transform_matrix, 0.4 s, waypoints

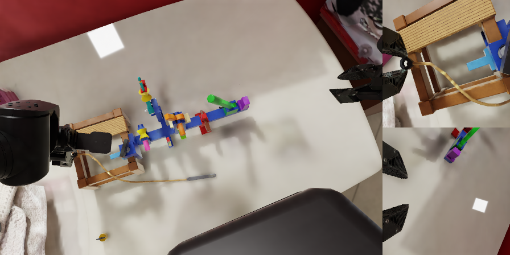R 316 -432 241, 40 28 -87, 57 -82 0, 43. L 396 310 153, 7 18 -98, -93 36 0, 20. Camera 168 29 942, 23 -8 -97, -33 -94 0
right matrix: 0.716 0.569 0.404 0.316 0.495 -0.822 0.281 -0.432 0.492 -0.001 -0.870 0.241; gripper: 0.043
left matrix: -0.349 -0.934 0.071 0.396 -0.917 0.356 0.178 0.310 -0.191 -0.003 -0.982 0.153; gripper: 0.020

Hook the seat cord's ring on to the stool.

right matrix: 0.716 0.569 0.404 0.315 0.495 -0.823 0.281 -0.432 0.492 -0.001 -0.870 0.241; gripper: 0.044
left matrix: -0.352 -0.933 0.071 0.396 -0.919 0.359 0.164 0.310 -0.178 -0.007 -0.984 0.143; gripper: 0.000
